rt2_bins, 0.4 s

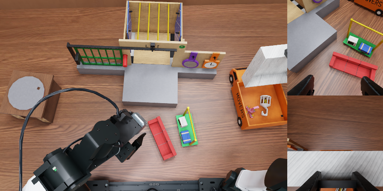R 356 -388 301, 62 6 -78, 10 -100 0, 36. L 169 53 221, 50 -58 -64, -76 -65 0, 51. Camera 32 31 893, 33 0 -94, -2 -100 0

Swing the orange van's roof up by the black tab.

0 128 128 127 128 128 128 162 128 128 128 128 128 128 120
